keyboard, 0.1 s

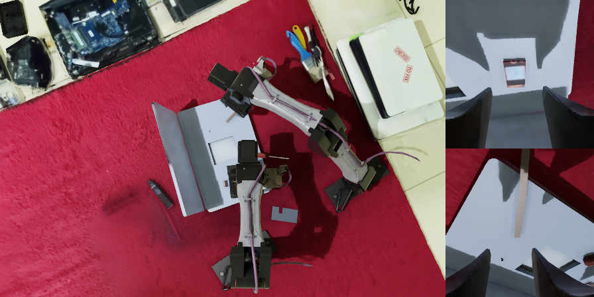R 16 1369 279, 0 100 9, 78 5 -62, 40. L 12 1399 46, -2 100 -3, 12 -3 -99, 50. Camera 1461, -1 99 11, 100 1 0

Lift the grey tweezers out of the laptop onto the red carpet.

R> a1
